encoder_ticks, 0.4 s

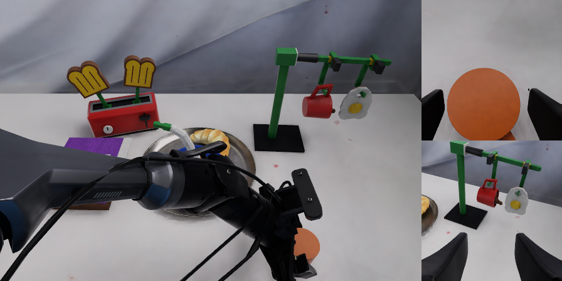R joints -41 54 -24 81 57 -110, 270 -323 243, 91 24 -33, 28 -96 7, 41. L joints -54 121 -75 -61 29 88, 235 -147 52, -1 -66 -76, -100 -2 3, 73. Camera 17 -5 497, 73 0 -68, -1 -100 -1
1586,2660,1773,2969,2702,791,41,1435,3424,1191,1348,2378,3052,73

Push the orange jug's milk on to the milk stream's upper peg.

1586,2660,1773,2969,2702,791,42,1432,3425,1191,1349,2365,3058,74
